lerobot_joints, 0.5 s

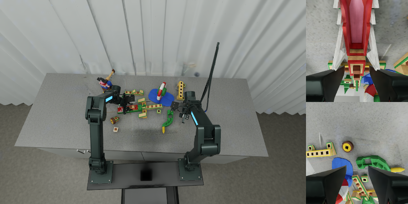R joints -2 88 54 -34 -1 -71, 334 -262 178, 31 2 -95, -89 35 -29, 43. L joints -7 136 89 -33 34 78, 434 109 62, 3 -56 -83, 100 5 -1, 48. Camera -93 -45 1137, 46 -1 -89, -3 -100 -1
{"right_j1.pos": -1.8, "right_j2.pos": 88.0, "right_j3.pos": 53.9, "right_j4.pos": -33.9, "right_j5.pos": -1.0, "right_j6.pos": -71.0, "right_grip.pos": 49, "left_j1.pos": -7.1, "left_j2.pos": 135.9, "left_j3.pos": 88.8, "left_j4.pos": -33.3, "left_j5.pos": 33.8, "left_j6.pos": 78.2, "left_grip.pos": 56}

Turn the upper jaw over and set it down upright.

{"right_j1.pos": 13.7, "right_j2.pos": 100.8, "right_j3.pos": 58.5, "right_j4.pos": -28.7, "right_j5.pos": 5.1, "right_j6.pos": -109.6, "right_grip.pos": 61, "left_j1.pos": -2.4, "left_j2.pos": 111.5, "left_j3.pos": 73.7, "left_j4.pos": -36.7, "left_j5.pos": 22.2, "left_j6.pos": 72.7, "left_grip.pos": 57}
